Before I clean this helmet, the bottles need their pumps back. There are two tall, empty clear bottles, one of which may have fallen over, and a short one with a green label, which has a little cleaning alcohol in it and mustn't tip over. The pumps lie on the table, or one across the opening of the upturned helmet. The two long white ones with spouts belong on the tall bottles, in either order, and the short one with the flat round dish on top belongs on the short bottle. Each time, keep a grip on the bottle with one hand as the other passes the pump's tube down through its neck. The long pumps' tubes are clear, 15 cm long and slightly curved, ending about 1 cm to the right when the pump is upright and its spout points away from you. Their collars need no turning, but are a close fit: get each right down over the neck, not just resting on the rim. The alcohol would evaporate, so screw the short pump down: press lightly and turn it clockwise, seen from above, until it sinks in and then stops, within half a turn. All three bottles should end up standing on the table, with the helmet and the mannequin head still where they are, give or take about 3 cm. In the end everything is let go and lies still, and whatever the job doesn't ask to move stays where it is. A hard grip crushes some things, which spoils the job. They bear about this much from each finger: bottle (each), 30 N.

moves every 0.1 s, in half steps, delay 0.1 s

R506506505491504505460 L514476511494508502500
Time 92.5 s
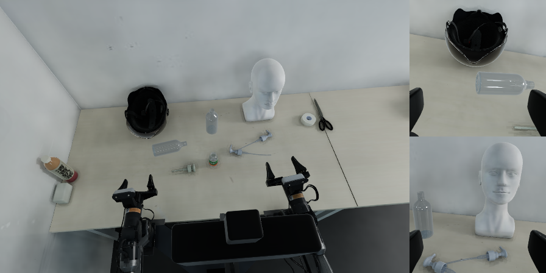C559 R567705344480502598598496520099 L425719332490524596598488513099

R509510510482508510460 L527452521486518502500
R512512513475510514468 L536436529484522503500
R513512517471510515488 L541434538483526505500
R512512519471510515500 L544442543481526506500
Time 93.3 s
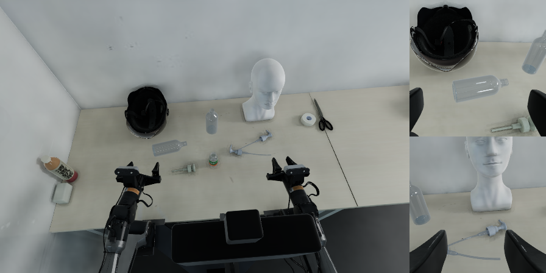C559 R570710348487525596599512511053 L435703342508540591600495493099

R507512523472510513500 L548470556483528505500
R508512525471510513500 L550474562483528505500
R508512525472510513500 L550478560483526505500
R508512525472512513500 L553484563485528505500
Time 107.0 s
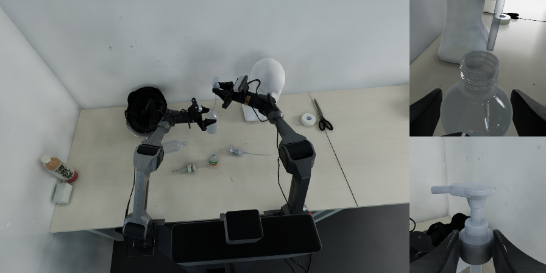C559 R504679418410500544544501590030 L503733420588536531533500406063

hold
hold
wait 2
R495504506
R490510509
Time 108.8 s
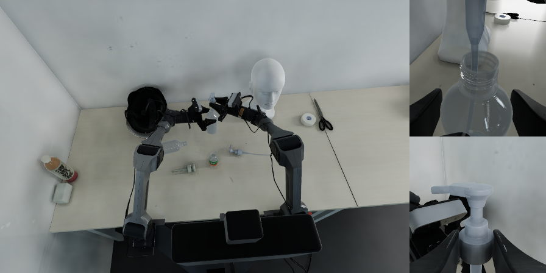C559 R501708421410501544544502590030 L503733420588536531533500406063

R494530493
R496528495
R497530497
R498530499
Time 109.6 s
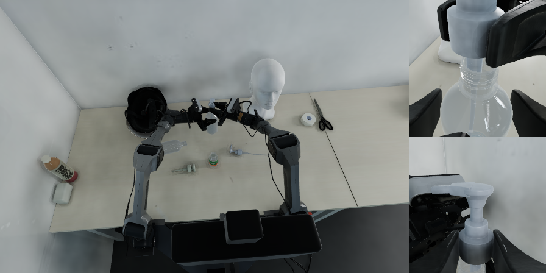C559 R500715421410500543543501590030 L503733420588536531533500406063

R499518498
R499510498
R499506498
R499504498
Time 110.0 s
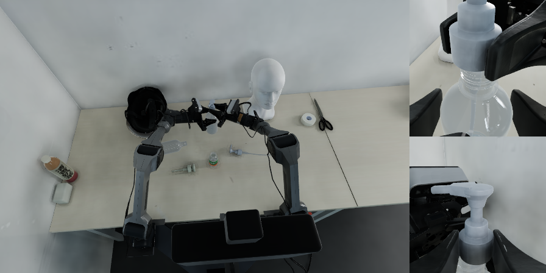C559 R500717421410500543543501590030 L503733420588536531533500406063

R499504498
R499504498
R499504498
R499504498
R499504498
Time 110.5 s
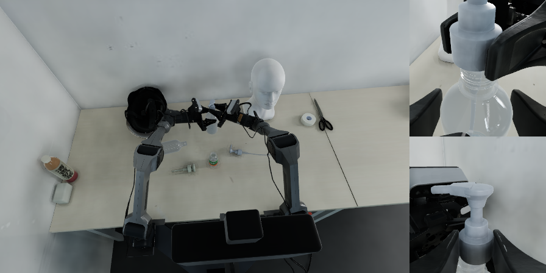C559 R500717421410500543543502590030 L503733420588536531533500406063

R499504498
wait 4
R497504497
R496506495
R494506493
R493506492
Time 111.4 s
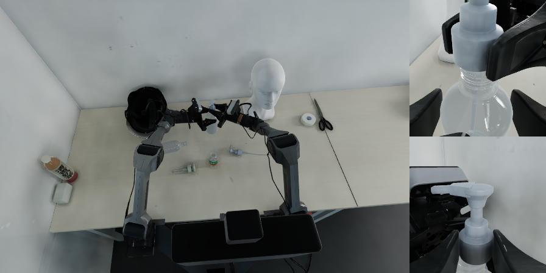C559 R500718421410499544544501590030 L503733420588536531533500406063

R496506493
R494508493
R494510493
R494512495
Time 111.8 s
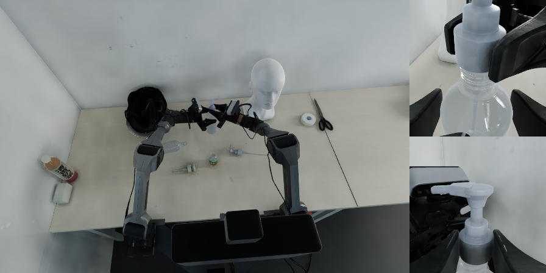C559 R500718420410499544544501590030 L503733420588536531533500406063

R494512495
R494512495
R494512495
R494512495
R496512495
R497510497
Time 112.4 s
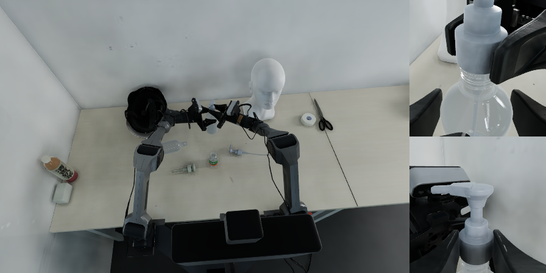C559 R500718420410499544544501590030 L503733420588536531533500405063

hold
R498492501
R500488500
R500488500
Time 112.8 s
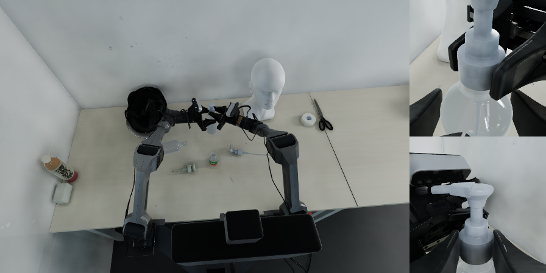C559 R500721420410501544544502590030 L503733420588536530532500405063

R498490501
R498490501
R500490500
R500490500
R500492500
R500492500
R500494500
R500494500
R500494500
R500500500
R500506500
R500512500
R500516500
R500514500
R500514500
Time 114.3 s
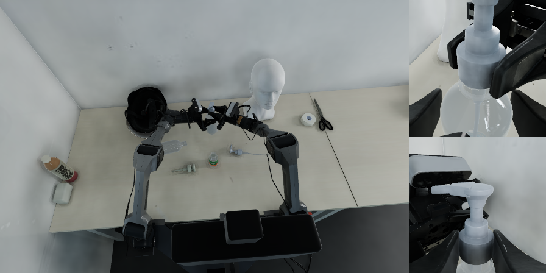C559 R500720420410501544544501590030 L503733420588536530532500405063

R500514500
R500514500
R500512500
R500508500
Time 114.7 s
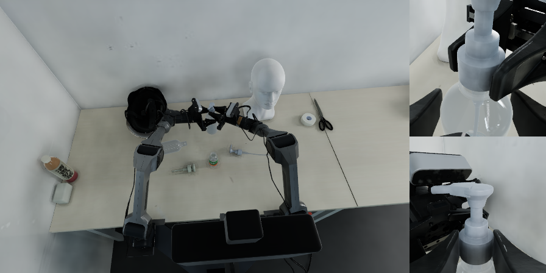C559 R500721420410500544544501590030 L503733420588536530532500405063

R500504500
hold
hold
R500502500502500499540 L500502500500500500535
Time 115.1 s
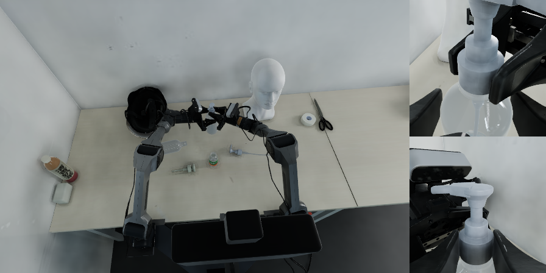C559 R500722420410500544544501590030 L503733420588536530532500405063

R500502500502500499540 L500500500500500500535
R500502500500500500537 L501500498500500500522
R503502503500502500518 L503500495
R502502501500502500506 L501498498
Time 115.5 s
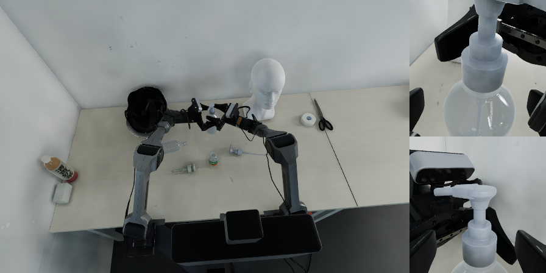C559 R499722419410499543543501590076 L503734420588537531533501406097

R502502501 L501498498
R502504501 L501496498
L501496498
R521506479496498495500 L480492483497502509500
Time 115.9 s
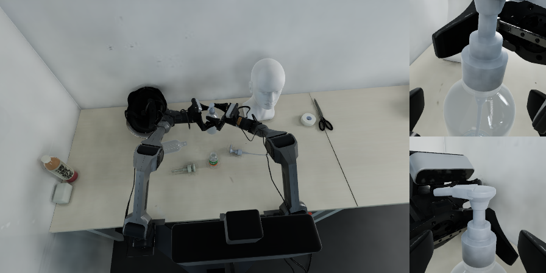C559 R499722419410499543543501590079 L503734420587537531533501406097

R541510456495496491500 L459490467494504521500
R552510445497494489500 L448484459493504525500
R550508437498494488500 L444486452494506529500
R544510430500494487500 L448496445494506529500
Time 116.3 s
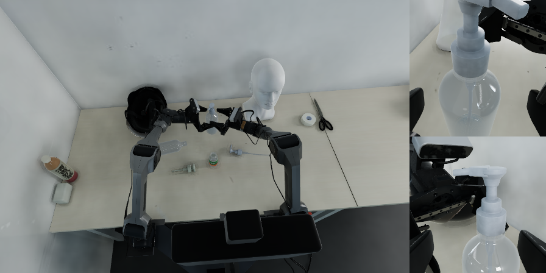C559 R505725412409505542542503591079 L497732416584546529532501405097

R537512428500494487500 L455504441492506530500
R532516426500492487500 L462508436492506530500
R529518424498492488500 L465510433493506531500
R526520427499492490500 L466512437493506531500
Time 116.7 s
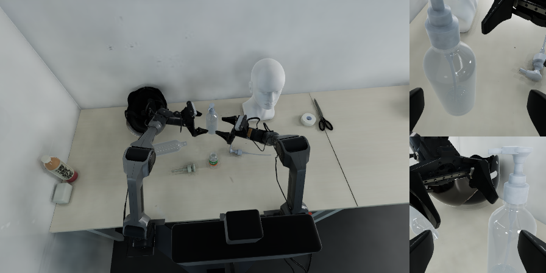C559 R511728400409513539539502592079 L491731406577559525529502404097

R524522426499492490500 L467512439493506531500
R523524424501492489500 L470514436493506533500
R521524425501494489500 L474514435495506531500
R519526425501492489500 L477516436495504531500
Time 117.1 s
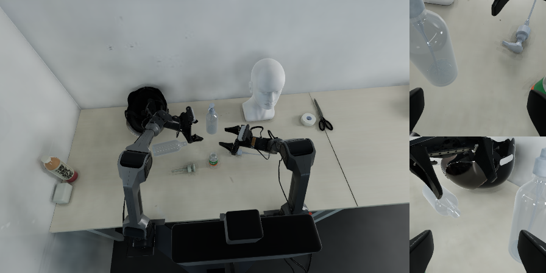C559 R514733387409520535536502593079 L485732395567572519525502403097

R517528424499492490500 L477518436495504533500
R515528426499492490500 L478518440495504533500
R507534427498490488500 L475518439495504533500
R499538429498490486500 L475520439495504533500
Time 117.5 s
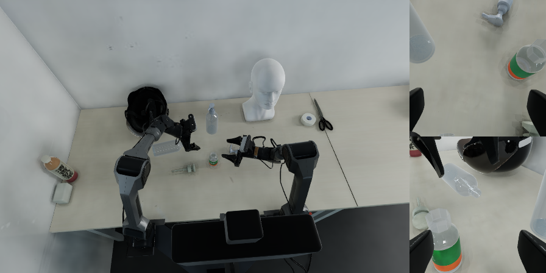C559 R517739375409527531533502594079 L482734384555583514522502402097

R495538435497490484500 L477518444497504530500
R496524457498492488500 L478520440496506535500
R499512482500496492500 L477522438494506535500
R501502496 L481518449497504530500
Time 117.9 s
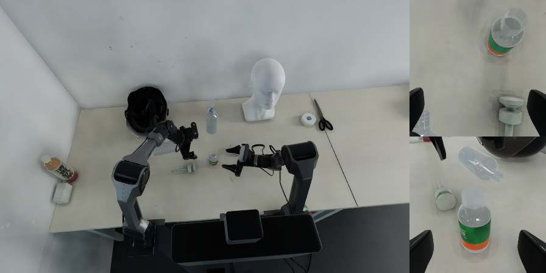C559 R516744365409533526528502596079 L479737374540591509518502402097

L482518455496504528500
L484516461495504526500
L487516462497504524500
L486514467496504522500
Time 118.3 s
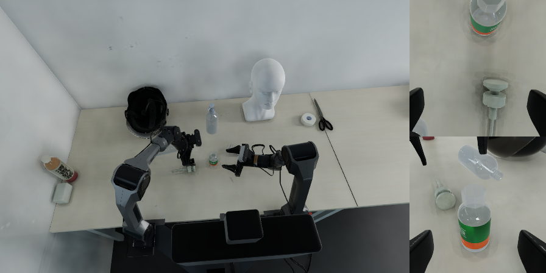C559 R516744365410534526528502596079 L477740366527596506516502401097

L489510478498504515500
L491510484498504515500
L491510484497504518500
L491512484498504520500
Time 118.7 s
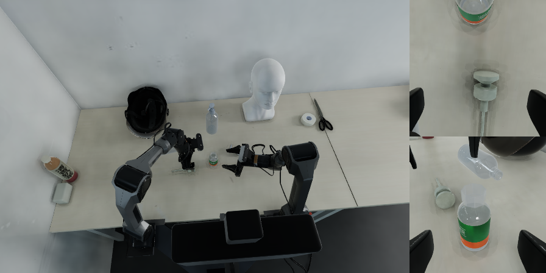C559 R516744365410535526528501596079 L476741363519598504515501401097

L491514484496504520500
L490516486498504520500
L491516490496504516500
L493512496497504511500
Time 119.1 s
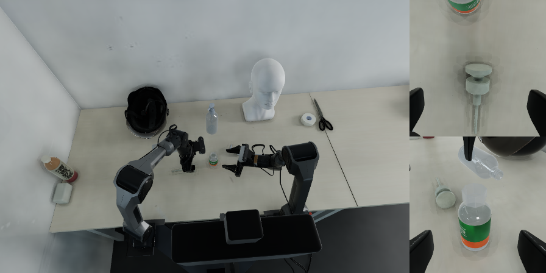C559 R516744365410535526528501596079 L475742360511599502514501401097

L494510500498502507500
L496506501
L497506503
L497506503
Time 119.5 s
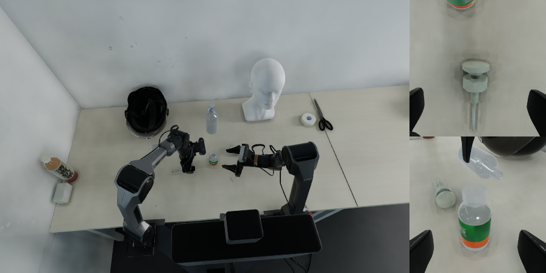C559 R516744365410535526528501596079 L475743359509600501513500401097

L499504502
hold
hold
hold
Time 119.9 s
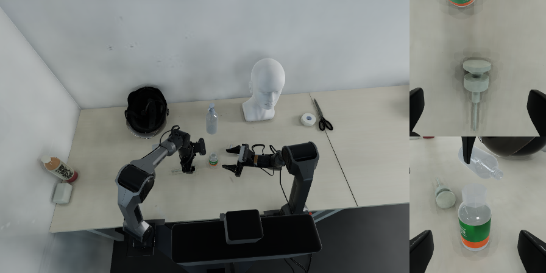C559 R516744365410535526528501596079 L474744359507600501512500401097

hold
R479514506 L498526501500500500494
R457526511 L496552499500500500494
R462524512 L495546497500500500489
R464526519 L496550499502500499489
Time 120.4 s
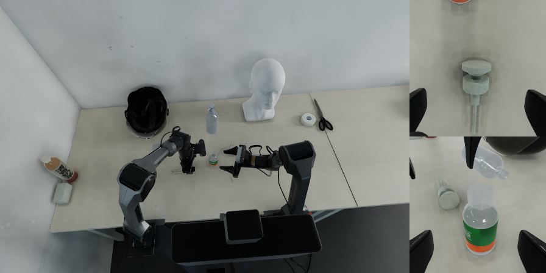C559 R512746364409535524526502596079 L474748359507600500513500401090

R465526523 L496548501502498499489
R464526526 L496550501502498499489
R475520520 L496536499501500498489
R480516518 L496530499501500498489
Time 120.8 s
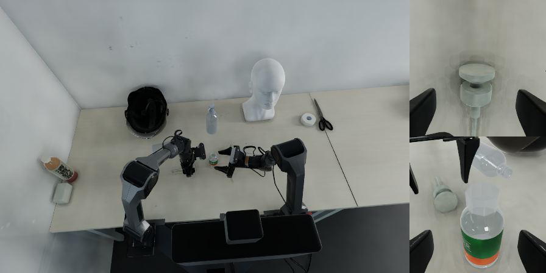C559 R506750366410535524526502596079 L474755359506600501513500401073

R482516516502502501500 L498526501501500498489
R482516516 L498526501499500498492
R482514516 L498526499
R482510516 L497524497
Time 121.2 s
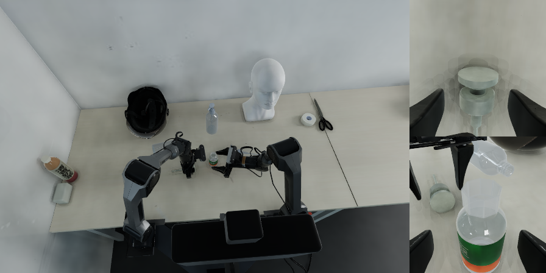C559 R504753367410535524527502596079 L474759359506600501513500401059

R484510515 L497522497
R484510515 L498522499
R488510514 L498518499
R491506511 L498514499
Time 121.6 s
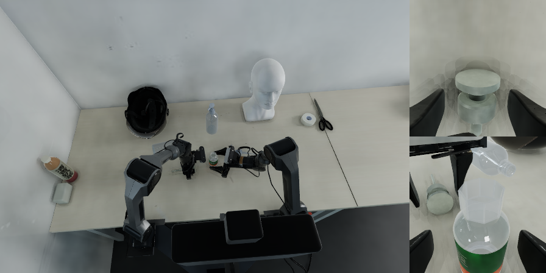C559 R501754368410535524527502596079 L473762359506600501512500401059

R495504510 L498508499
R497502511 L498506499
R499502511 L498506499
R499504511 L498506499
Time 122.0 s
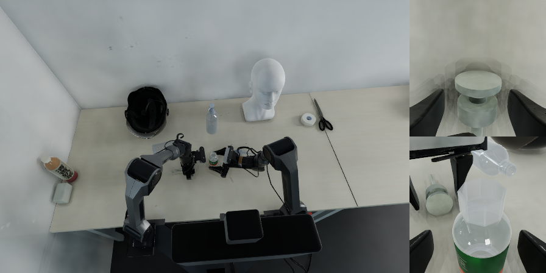C559 R500755368410535524527502596079 L473762359506600501512500401059

R498502509 L499504498
R499502504
hold
hold
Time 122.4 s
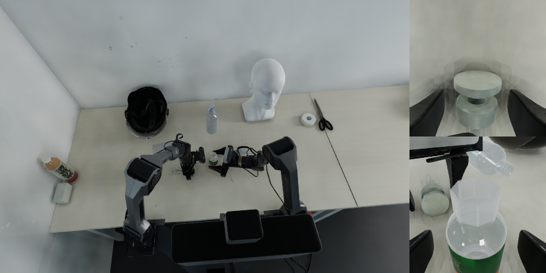C559 R500755369410535525528501596079 L473763359507600501513500401059

hold
hold
R500498500501500502494 L500500500502500499494
R500498500501500502494 L500500500502500499494
R498498501500500500489 L500500500500500500489
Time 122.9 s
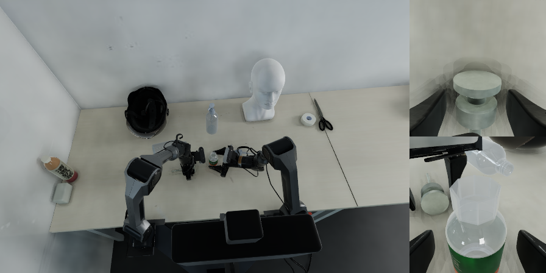C559 R500755369410535525528501596076 L473763359507600501513500401055

R498496499501500502489 L501498502500500500489
R498496501501500502489 L501496502500500500489
R500498500500500500489 L501498502500500500489
R500498500500500500489 L501498502500500500489
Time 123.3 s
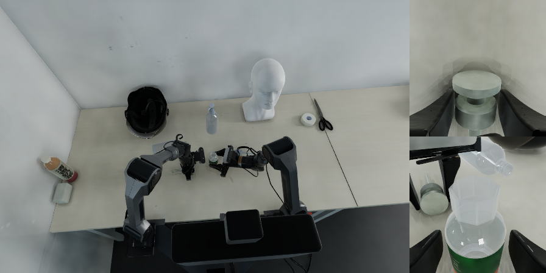C559 R500755369410535526528501596060 L473763359507600501513500401038

R500498500500500500489 L501498502500500500489
R500500500500500500489 L501498502500500500489
R500500500500500500489 L501498502502500499494
R500500500500500500489 L501498502502500499494
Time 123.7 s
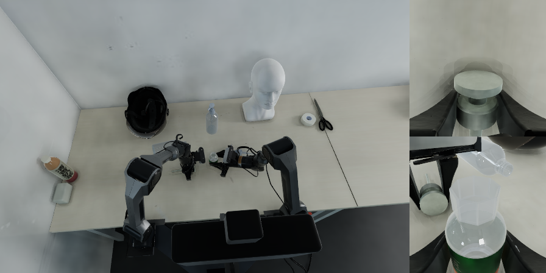C559 R500755369410535526528501596045 L473763359507600501513500401034

R500500500500500500494 L501498502500500500494
R500500500500500500494 L500498500500500500505
R518472511500500500494 L519466513513500494500
R535446525500500500505 L538434528527500486500
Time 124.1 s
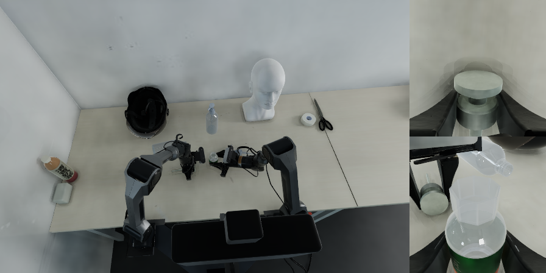C559 R500755369410535526528501596045 L473763359507600501513501401034

R553436536 L548414534538496480500
R561440544 L554410532543492477500
R559452543 L552416526541490475500
R555458538 L548422521538490474500
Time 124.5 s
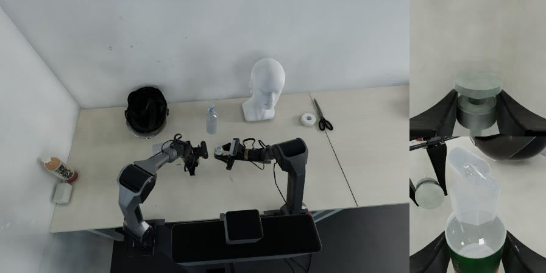C559 R508746375409533526528501596045 L480750364518596520517517403034

R537474524499500496500 L531448514526492482500
R531478520 L533446513525492480500
R531476520 L538438514528492477500
R526480517 L531450512523494480500
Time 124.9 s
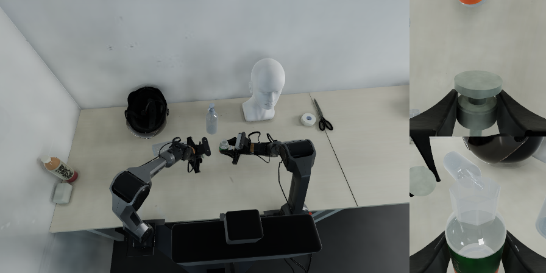C559 R514741379409534525527502596045 L486741367527589536525530408034

R522482516 L535442512525494478500
R519484513 L539436513527492473500
R514488511 L532448509520494477500
R511490507 L535440512523494472500
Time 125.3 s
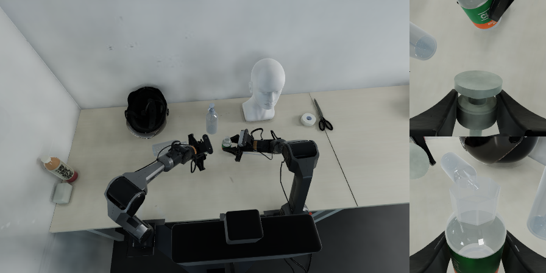C559 R517739381410535525527502596045 L492732369536580548533538413034

R506492507 L541434513524494470500
R506492505 L534446509519494473500
R506492505 L538440509518494470500
R506492505 L541432511521496466500
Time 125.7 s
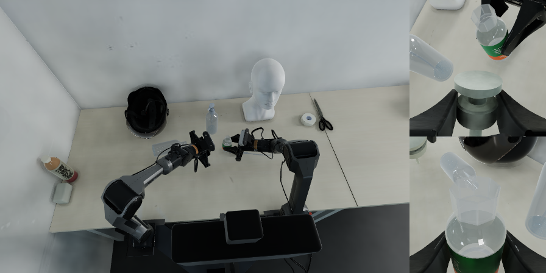C559 R517739382410535525527502596045 L497724372544569558542541419034

R504492505 L549422510523496458500
R501494504 L553416511522494454500
L552416512520494450500
L550418512518496449500
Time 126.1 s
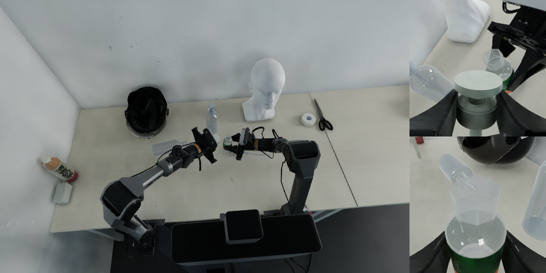C559 R518738382410535525527501596045 L504713374554552566553540425034

L552420512518500449500
L552426512514502450500
L552436512512504450500
L550442512510504451500
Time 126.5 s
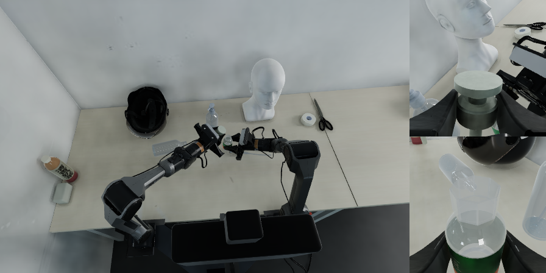C559 R517738382410535525527501596045 L511702378563531571565530430034

L540456507508504464500
L536464508506506465500
L535470510505506463500
L530474508505506467500
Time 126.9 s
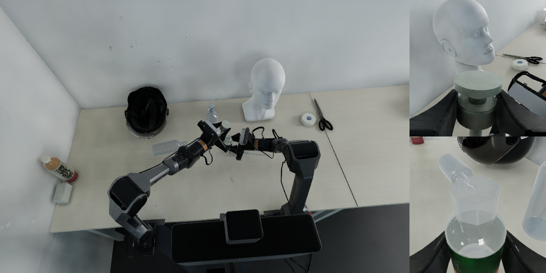C559 R517738382410535525527501596045 L516696380568515572570518431034

L521486506503506474500
L514496506500504479500
L512502507501504481500
L509504508499504484500
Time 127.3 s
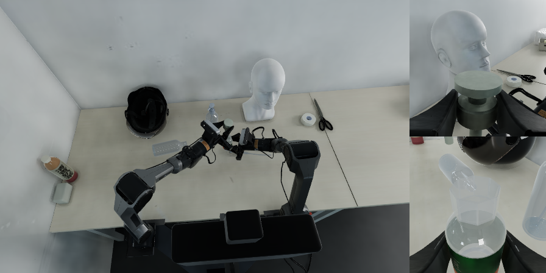C559 R517738382410535525527501596045 L519696382570507571571508430034

L507506508499504484500
L506506507499504484500
L507506504500504485500
L506502500501504489500
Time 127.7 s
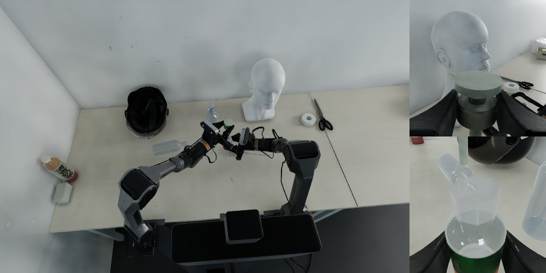C559 R517738382410535525527501596045 L520698384571503571571501429034

L505498496502504493500
L503496497
L503496495
L503498495
